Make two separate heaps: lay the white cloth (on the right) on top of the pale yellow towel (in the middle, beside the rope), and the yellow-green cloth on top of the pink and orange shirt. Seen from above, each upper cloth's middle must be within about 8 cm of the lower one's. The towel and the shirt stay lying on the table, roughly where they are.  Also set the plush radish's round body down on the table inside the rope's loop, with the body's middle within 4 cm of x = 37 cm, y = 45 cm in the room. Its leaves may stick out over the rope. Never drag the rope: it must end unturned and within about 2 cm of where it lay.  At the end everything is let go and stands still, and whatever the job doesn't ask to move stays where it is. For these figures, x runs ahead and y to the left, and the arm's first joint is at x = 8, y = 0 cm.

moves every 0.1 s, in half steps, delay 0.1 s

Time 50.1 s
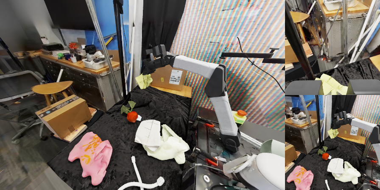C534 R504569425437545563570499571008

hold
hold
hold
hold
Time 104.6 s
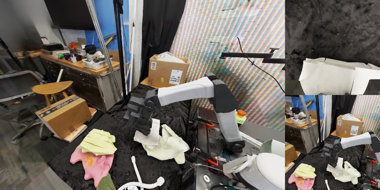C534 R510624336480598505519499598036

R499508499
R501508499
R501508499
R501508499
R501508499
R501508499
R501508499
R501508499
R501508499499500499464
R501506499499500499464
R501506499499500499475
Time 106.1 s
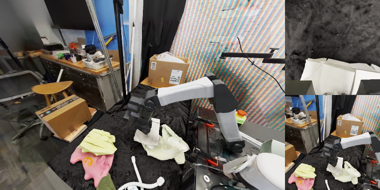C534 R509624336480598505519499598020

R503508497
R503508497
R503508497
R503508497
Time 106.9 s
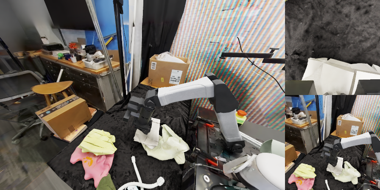C534 R509624336479598505519499598018

R504510499
R504492499
R506474497
R507452499500500500490
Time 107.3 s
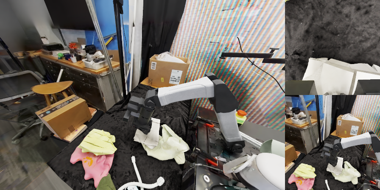C534 R509624336479598505519499598017

R509432497
R514420495500500500490
R513402490500500503492
R513398488499500504492
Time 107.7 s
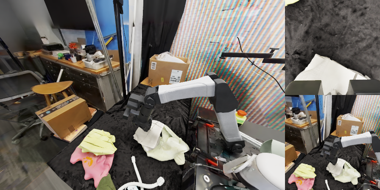C534 R509620337480598505520499598008

R513396488500500506492
R514408489
R514420489
R514428489
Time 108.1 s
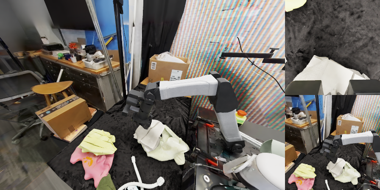C534 R509615337480598505520499598008

R512430489501500507492
R509430489500500508492
R506434492501500510492
R504446493501500510492
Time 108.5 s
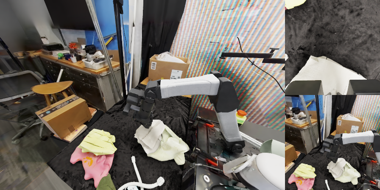C534 R510612336481598505520499598008

R503466494
R501492496
R500510494
R500514494
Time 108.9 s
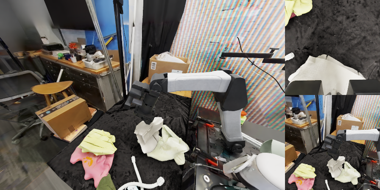C534 R511604336476597506520499598008

R499514496
R499514496
R500514497
R500514497
R500512500
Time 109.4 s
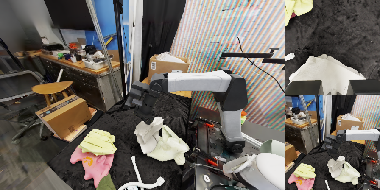C534 R511604336476597506520499598008

R500512500
R500512500
R500512500
R500512500
R500510500
R500506500
hold
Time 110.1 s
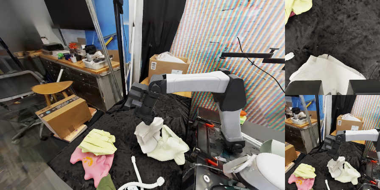C534 R511606336477597506520499598008

hold
hold
R501478499500500503493
R501456499500500506493
R503420497501500510493
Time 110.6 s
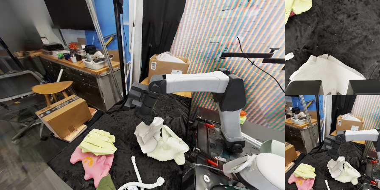C534 R511606336477597506520499598008

R504384496504500516493
R513360493505498520493
R530352488504498518493
R563374479503498514493
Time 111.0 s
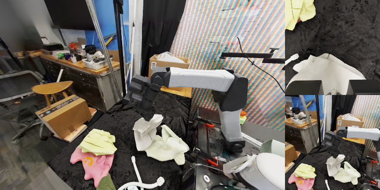C534 R510596336473596507520499598008

R587394472501496510493
R598418467501496504493
R604444464500496500493
R601464464500494497493
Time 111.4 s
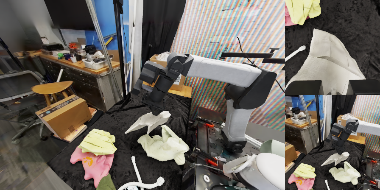C534 R519583332469595507518499598008

R603476465499494496493
R595472469500496497493
R583468473500496500493
R573468477
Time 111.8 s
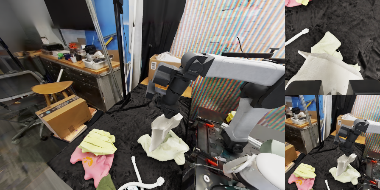C534 R533582327473596505515499599008

R563474481500496503493
R557478484
R543480490
R537480489501498501493
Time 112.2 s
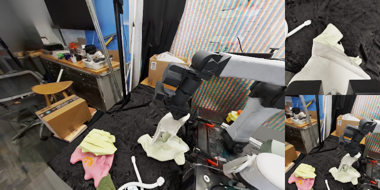C534 R540581324474596505513499599008

R536480491
R537480489
R541480491500498503493
R541478491
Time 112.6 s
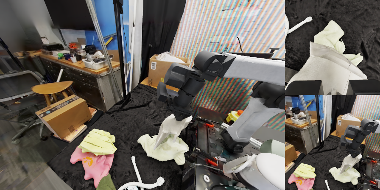C534 R542581323475597504512499599008

R540478492
R534480492
R527482493
R523482495
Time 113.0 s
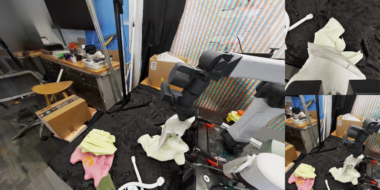C534 R545580322475597504512499599008

R521482496
R521482496
R521482496
R520484498
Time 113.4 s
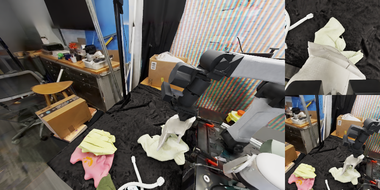C534 R545580322474597504512499599008

R513490499
R506498500
R500504500
R499504501
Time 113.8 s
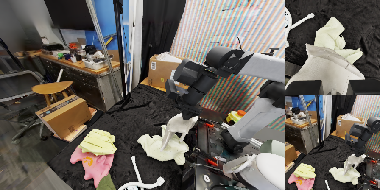C534 R548577322473596504512499599008

R499504501
R497502500
hold
hold
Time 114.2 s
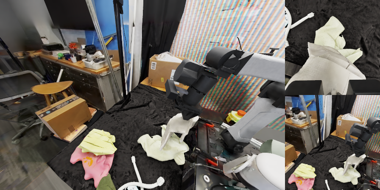C534 R548578322473596504512499599008

hold
hold
hold
hold
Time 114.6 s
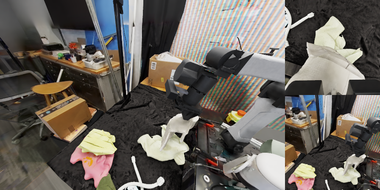C534 R548578322473596504512499599008

hold
hold
hold
hold
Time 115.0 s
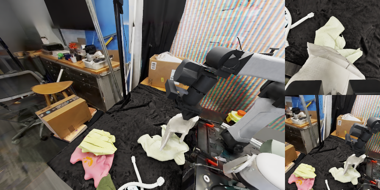C534 R548578322473596504512499599008

hold
hold
hold
hold
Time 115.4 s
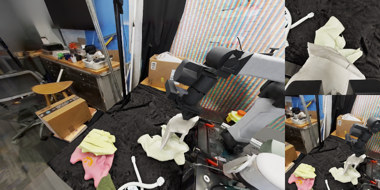C534 R548578322473596504512499599008

hold
hold
hold
hold
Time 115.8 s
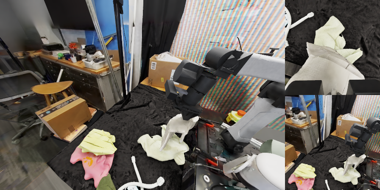C534 R548578322473596504512499599008

hold
hold
hold
hold
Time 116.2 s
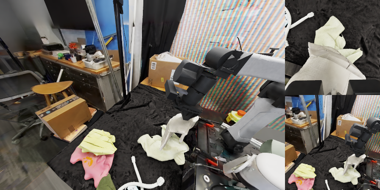C534 R548578322473596504512499599008

hold
hold
hold
hold
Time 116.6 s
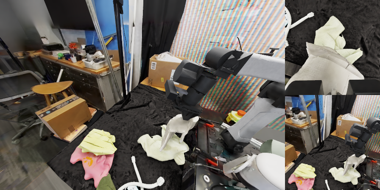C534 R548578322473596504512499599008

hold
hold
hold
hold
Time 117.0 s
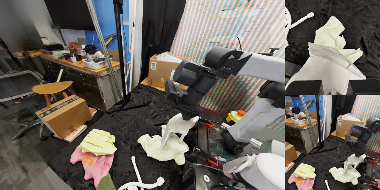C534 R548578322473596504512499599008

hold
hold
hold
hold
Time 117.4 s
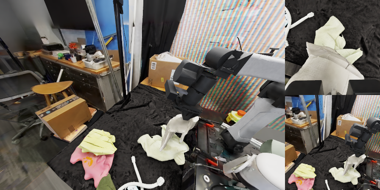C534 R548578322473596504512499599008

hold
hold
hold
hold
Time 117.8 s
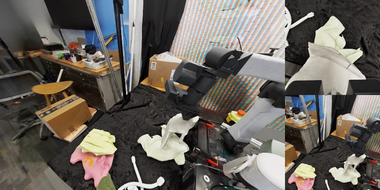C534 R548578322473596504512499599008

hold
hold
hold
hold
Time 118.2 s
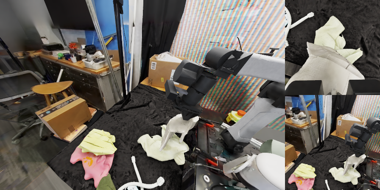C534 R548578322473596504512499599008

hold
hold
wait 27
R509518495499498499493
R519536488
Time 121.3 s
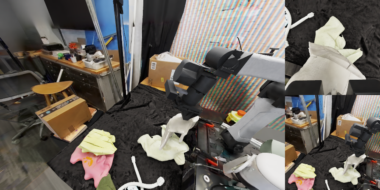C534 R548578322473596504512499599008

R530560479499498496493
R546570473497498494493
R524562488
R497556506
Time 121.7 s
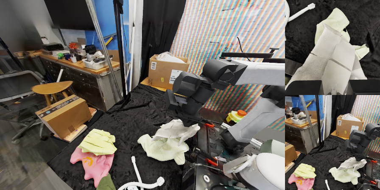C534 R551587319477597503509499600008

R467550523500504506493
R454550533501502504493
R450558540
R452564543504498496493
